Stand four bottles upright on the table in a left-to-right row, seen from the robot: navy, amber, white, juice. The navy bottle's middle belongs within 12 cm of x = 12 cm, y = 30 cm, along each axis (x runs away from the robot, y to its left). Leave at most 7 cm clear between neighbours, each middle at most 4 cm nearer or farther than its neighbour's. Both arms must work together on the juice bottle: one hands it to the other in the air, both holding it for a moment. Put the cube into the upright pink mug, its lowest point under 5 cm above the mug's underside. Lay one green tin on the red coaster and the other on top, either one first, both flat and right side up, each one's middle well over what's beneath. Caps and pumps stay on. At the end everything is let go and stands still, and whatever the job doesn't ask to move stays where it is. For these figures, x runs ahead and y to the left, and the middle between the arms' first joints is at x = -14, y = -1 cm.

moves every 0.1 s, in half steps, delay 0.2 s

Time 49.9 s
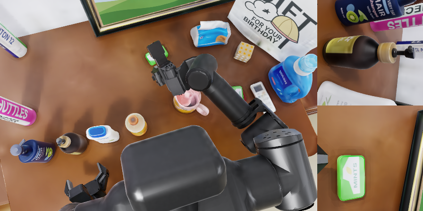C579 R497752342473585546586500552000e575705272 L432738249457550575587500550107e445655145

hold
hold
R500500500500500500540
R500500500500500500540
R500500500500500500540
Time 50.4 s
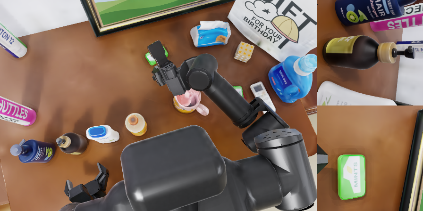C579 R497752342473585546586500552005e576704273 L432738249457550575587500550107e445655145

R500500500500500500540
R500500500500500500540
R500500500500500500540
R500500500500500500539
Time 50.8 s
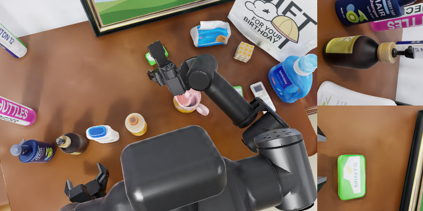C579 R497752342473585546586500552060e576704273 L432738249457550575587500550107e445655145

R500500500500500500526
R500500500500500500514
hold
hold
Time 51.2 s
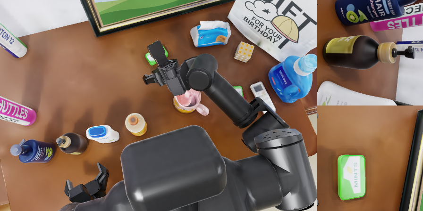C579 R497752342473585546586500552105e576704273 L432738249457550575587500550107e445655145

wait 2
R504498519
R507498537
R510502564500498500500
R512508580
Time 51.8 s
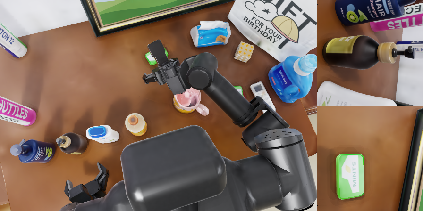C579 R497752343473585546586500552107e576704274 L432738249457550575587500550107e445655145

R501530569
R488550549
R485550524
R486534516
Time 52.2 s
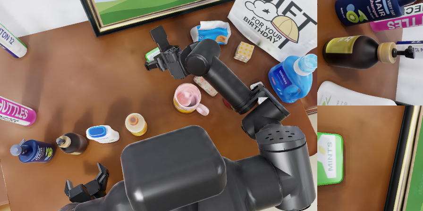C579 R498756357472584546585500552107e575700283 L432738249457550575587500550107e445655145

R491518509498498502460
R496506501498498502460
R500500500500500500460
R500500500500500500460
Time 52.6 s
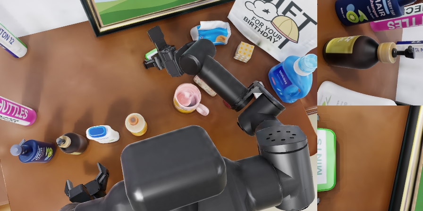C579 R496762360471585545585501553093e572699286 L432738249457550575587500550107e445655145

R498500500500500500460
R498500498500500500460
R507480495
R513458492
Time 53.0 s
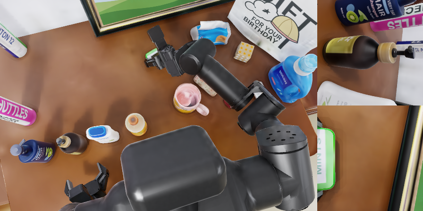C579 R496762360472585545585501553086e572699286 L432738249457550575587500550107e445655145

R517454496
R515460496
R508478497
R504492501
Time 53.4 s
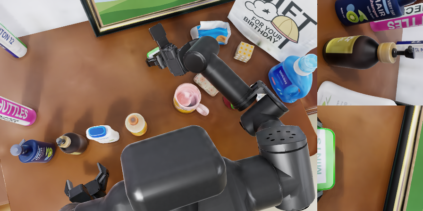C579 R498755359472585544585501553086e574699285 L432738249457550575587500550107e445655145

hold
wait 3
R525494493500512500490
R548490484500524500490
R579488468500536500490
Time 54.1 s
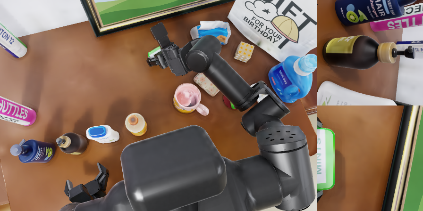C579 R500753358472585545586500551086e575700283 L432738249457550575587500550107e445655145

R598486456500546502490
R613488452498550502490
R617488448498550502490
R619490451500546502490
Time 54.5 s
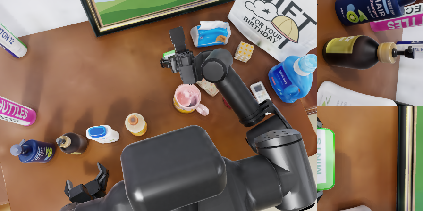C579 R517750352486585552596500526086e580704269 L432738249457550575587500550107e445655145

R619496449498542500490
R616502440498540500490
R610506431498540500490
R605512419498544500490
